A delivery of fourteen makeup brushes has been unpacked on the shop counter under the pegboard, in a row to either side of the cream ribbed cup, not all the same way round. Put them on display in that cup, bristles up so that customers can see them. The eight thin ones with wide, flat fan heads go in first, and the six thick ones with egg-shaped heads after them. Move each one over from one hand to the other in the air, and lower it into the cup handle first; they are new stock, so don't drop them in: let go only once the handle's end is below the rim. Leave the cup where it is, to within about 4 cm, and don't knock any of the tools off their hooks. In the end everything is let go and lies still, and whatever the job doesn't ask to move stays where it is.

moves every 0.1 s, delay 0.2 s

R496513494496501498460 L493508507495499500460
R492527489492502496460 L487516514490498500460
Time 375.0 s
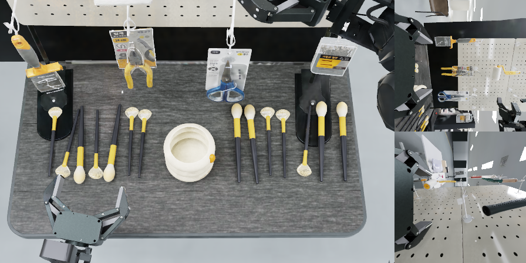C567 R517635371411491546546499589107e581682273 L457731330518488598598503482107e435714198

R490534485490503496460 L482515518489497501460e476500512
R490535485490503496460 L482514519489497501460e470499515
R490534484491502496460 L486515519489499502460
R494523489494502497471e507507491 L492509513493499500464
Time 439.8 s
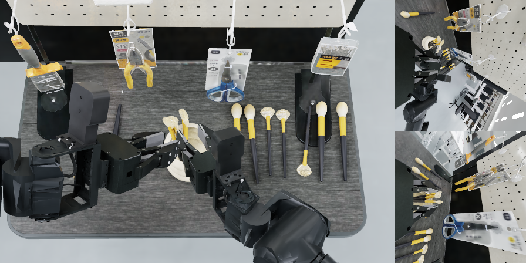C567 R504739350462542582592517534035e583707243 L492697329569555547571461441025e389679256

R522494491497503498500
R523498493497503497500 L502501501
R530502491494504496500 L504502502
R537501492494506496500 L504503503
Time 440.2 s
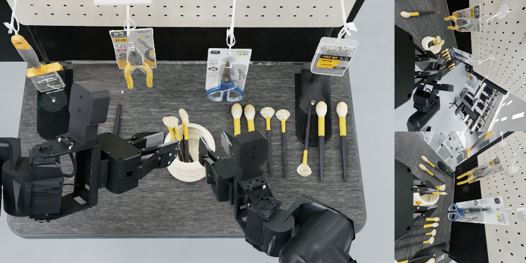C567 R513737346467548581594516529035e591705240 L492697329569555547571461441025e389679257

R527500495496504497500 L503503503
R524507499496504496483 L504504504500501501500
R529514502494506495483 L507505505
R534518504492507495488 L508505506
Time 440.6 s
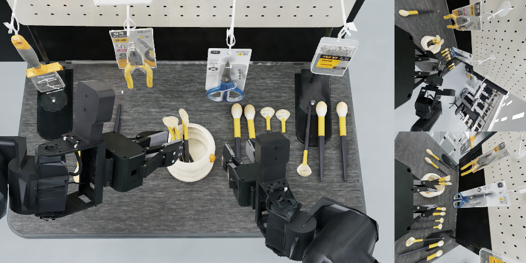C567 R525739343474556579597513522031e596702238 L494699330569555547571462441025e391680258

R523511503495504497500 L505504503
R515515511497503497500 L506505504
R511524516496504497500 L508506506
R511530519495504496500 L510508506
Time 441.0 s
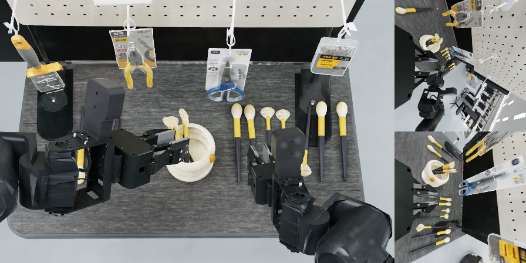C567 R535745345483563576598509515019e596702239 L496700332569555547571462441025e393682260

R505520513497502498500 L506505504
R505519514497503498500 L505504504
R504525518496503497500 L506504505
R504528520496503497500 L507505505
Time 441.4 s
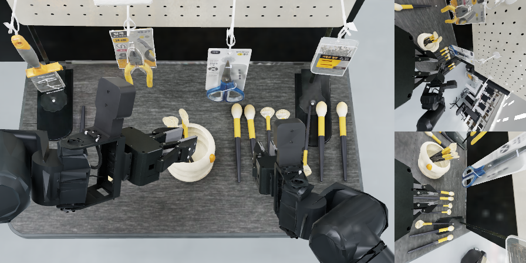C567 R539755351489568573599506509019e591702244 L499703333569556547571462440025e396683261

R503520515498502498500e482503512 L505503503
R502516513498502498500 L503502503
R502515512498502499500 L502501502
R502513511498502499500 L502501502
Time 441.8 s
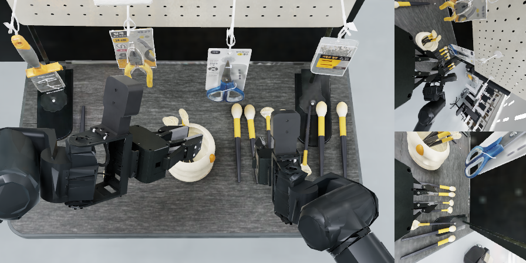C567 R541766358494572569600503505019e585703249 L501705335569556546571462440025e398684263

R501511509 L501500502
R500508507499501499500 L501500502
R500507506
R500506506499501499500 L501501501
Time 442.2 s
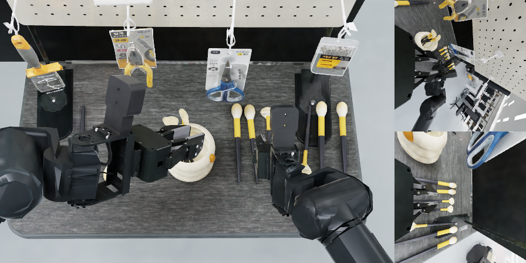C567 R542770360496573568600502503019e581703252 L502705335569556546571462440025e399684263

R500505505
R500504505
R500505505499500499500 L501500501
R499504503
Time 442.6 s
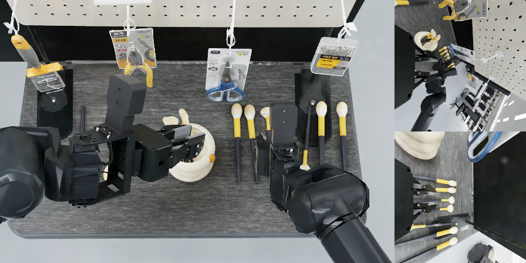C567 R543772362498574567600501502019e579702254 L502705335569556546571462440025e399685263

R498500502
hold
hold
hold
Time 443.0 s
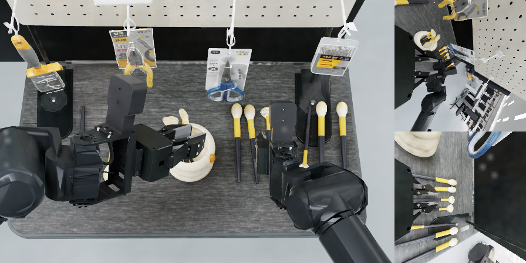C567 R543773363498575566600501502019e578702255 L502705335569555547571462440026e399685263

hold
R500502502501500500500
R502504504502501500500
R503504503
R501506501
R500507500
R499508500
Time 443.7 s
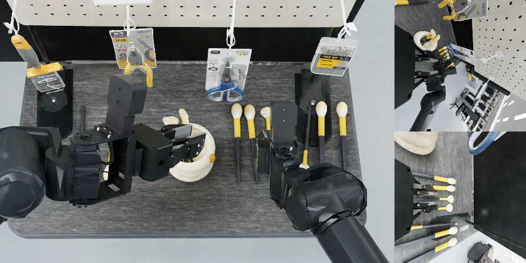C567 R544775364499574568600501501019e577702255 L502705335569555547571462440026e399685263

R499507500501501499500
R499505500
R499505499
R500505499
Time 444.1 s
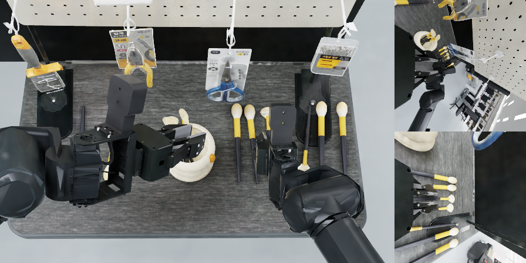C567 R543777365500573568600500500019e575702256 L502705335569555547571462440026e399685263

R500505499e502497503
R499504499e503497503
R503503500
R503504500
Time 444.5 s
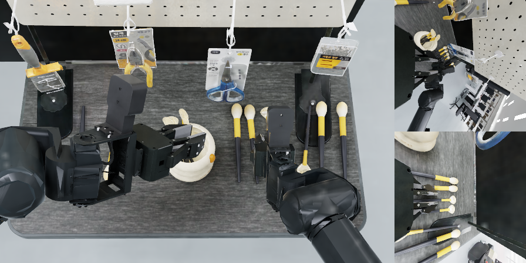C567 R542779364499573568600500501019e575702256 L502705335569555547571462440026e399685263

R502506499
R502507498
R500500500500500500500
R500500500
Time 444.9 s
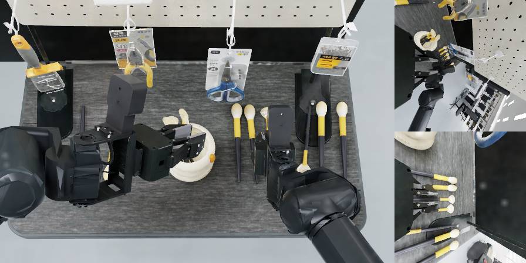C567 R543779366500572569600500500019e575702257 L502705335569555547571462440026e399685263

hold
hold
R500501499500500500481
R500500499500500500481
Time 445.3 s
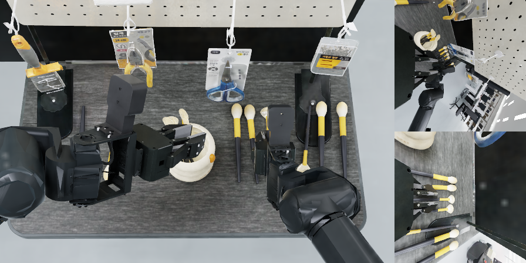C567 R543779366500572569600500500019e574702257 L502705335569555547571462440026e399685263

R500501499500500500490
R500501499500500500494
R501501500500500500494
R501500500500500500494
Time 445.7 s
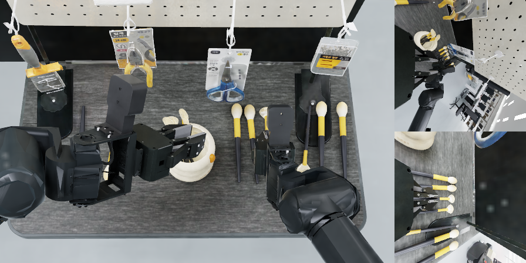C567 R543779366500572569600500500007e576702256 L502705335569555547571462440026e399685263

R500488492
R500476485501500501494
R495466476506498504494
R492464468510497505494
R488466460512497507494
R486466459513496508494
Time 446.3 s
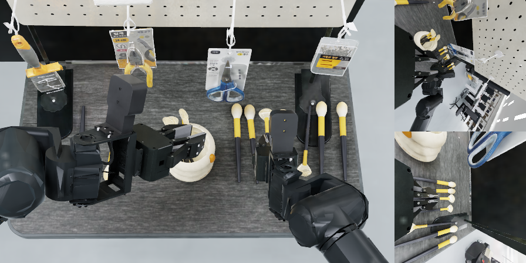C567 R541767357496567574600504503007e585703247 L502705335569555547571462440026e399685263

R485467463514495508494
R483466468514495508494
R480468476515495509494
R478470482515495509494
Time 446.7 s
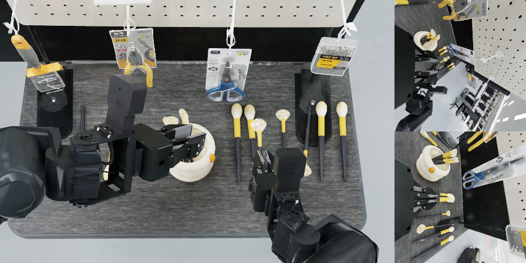C567 R533750342483546587598515512007e595705231 L502705335569555547571462440026e399685263

R478473487515495509494
R477473490515495509494
R477474491515496509494
R477474492515496509494
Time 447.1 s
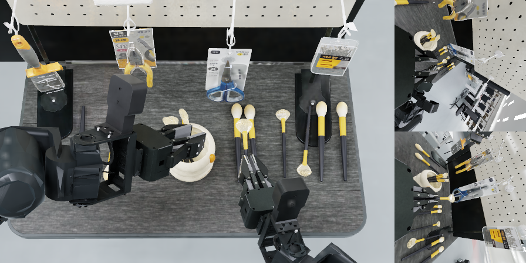C567 R524738338472522593595523523007e595707224 L502705335569555547571462440026e399685263

R478474492515495509494
R478473492515495509494
R478473493515496509494e478511495
R477473493515496509494e474512497
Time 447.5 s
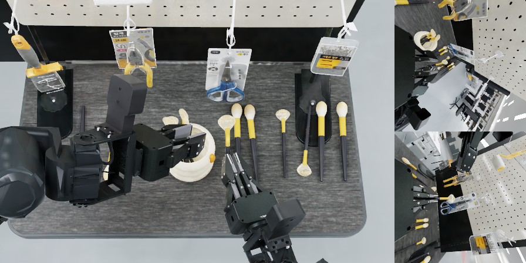C567 R515726334464497593589528535007e588710221 L502705335569555547571462440026e399685263

R481475494513496508494
R484477496512497507494
R491487499507498504494
R495496500503499502494
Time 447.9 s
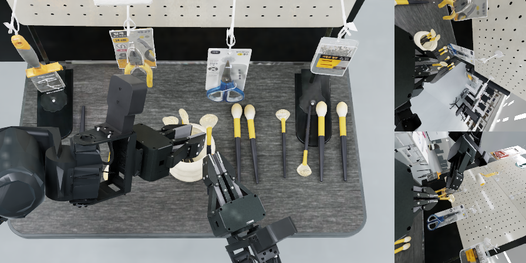C567 R509717332461477589585530544007e582713221 L502705335569555547571462440026e399685263

R500498501
R499498501
R500497501
R500497501
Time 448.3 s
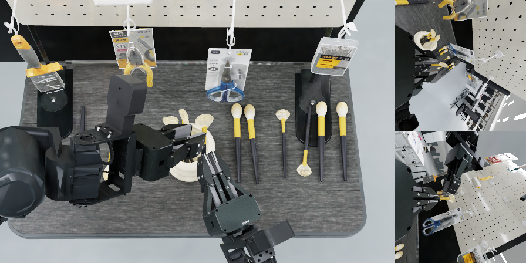C567 R508717332461475588584530546007e580714222 L502705335569555547571462440026e399685263

R500497501
R500498500
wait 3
L505506503
L508511506
L509513505
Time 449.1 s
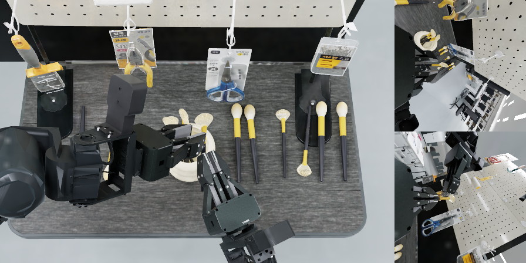C567 R507716332460475588584530546007e580714222 L503706336569555547571462440026e400685263

L507510504
L506507503
L505506503
L505506503
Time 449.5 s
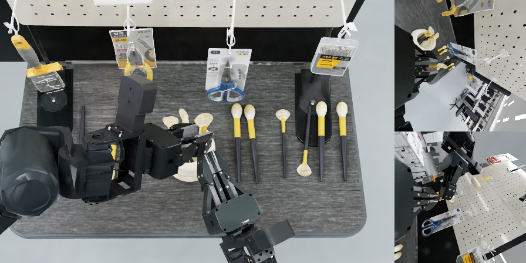C567 R507716332460474588584530546007e580714222 L506710338569555547571462440026e403687264

L505506503
L504506503
L502503502
L501501500499500500474
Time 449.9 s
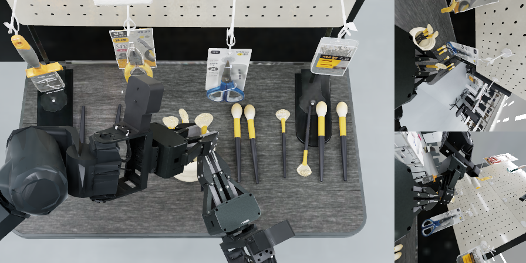C567 R507716332460474588584530546007e580714222 L508712339569555547571462440026e404688265

L501501500500500500474
L501501500500500500485
L500501501500500500494
L500501500500500500494
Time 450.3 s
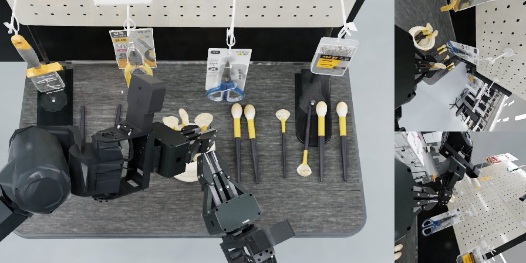C567 R508716332461475588584530546007e580714222 L508712339569555546570462440007e405688265

L499501500500500500494
R500500498500500500514
R501501496500500500513
R512504487499500500510 L498501503502498501494
R522510480 L497501505505496501494
R529518488494502496500 L497500505507495501494
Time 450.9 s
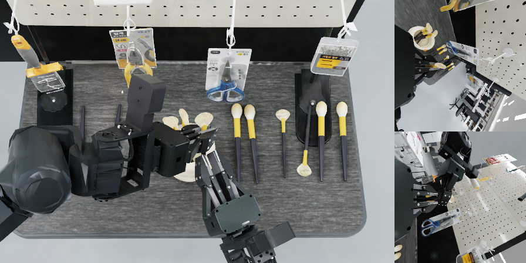C567 R510716329461474588583530546018e583713219 L507712341568554549572464441007e405689265

R531523500489504494500 L496501505508495502494
R529518505490504494500 L496501504507496502494
R526519509490503494500 L496501504507496501494
R526522515488504493500 L496501505509495501494
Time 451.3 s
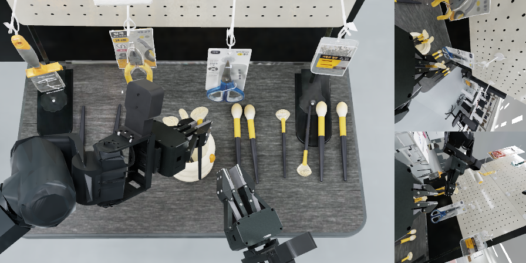C567 R520723327463486592587530540018e590710216 L506712343563551559577471443007e404690262

R522517515490504493500 L497502503507495502494
R522514515490504493500 L497502503507495502494
R525519517488504493500 L496499506509495501494
R522515516490504494500 L498501503507496501494
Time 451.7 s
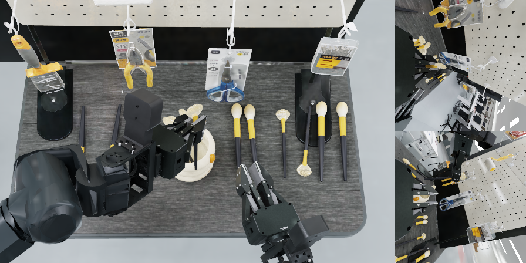C567 R528732332467505594591528531018e596706217 L503712347556544570582481446007e404692260

R522515516490504494500 L498502504507496501494
R524518517488504493500 L497500506509495501494
R524514516490504493500 L497502504507495501494
R522513517491504493500 L497511504505495501494
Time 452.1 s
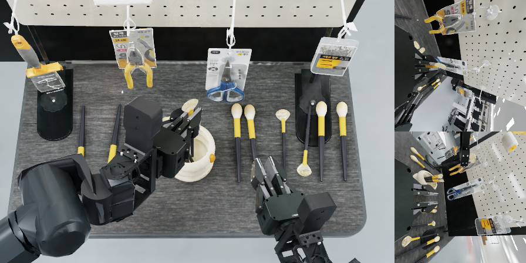C567 R538741339474526593595524520018e601703221 L501712350549534580587490451007e405695257

R523519518488504493500 L497517507505495502494
R522516517490504494500 L497519506503496502494
R519517519491504494500e494501515 L499524503500498500494
R517524521489505493500e489503520 L500531503497499499494
